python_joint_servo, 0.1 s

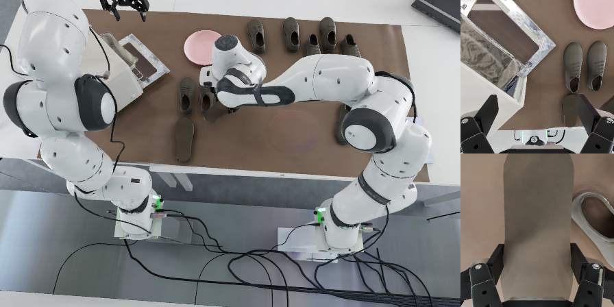R joints 19 19 34 -108 -9 124 -79, 377 80 85, -6 3 -100, 68 74 -2, 71. L joints -4 2 1 -90 -2 89 1, 555 409 332, -8 -3 -100, 0 -100 3, 88. Camera -180 20 1085, 33 2 -94, 6 -100 0
right.servo_j([0.334, 0.336, 0.587, -1.883, -0.158, 2.167, -1.386])
right.gripper.move(0.071)
left.servo_j([-0.067, 0.039, 0.009, -1.566, -0.040, 1.547, 0.012])
left.gripper.move(0.088)

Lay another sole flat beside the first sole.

right.servo_j([0.351, 0.302, 0.624, -1.946, -0.225, 2.200, -1.545])
right.gripper.move(0.032)
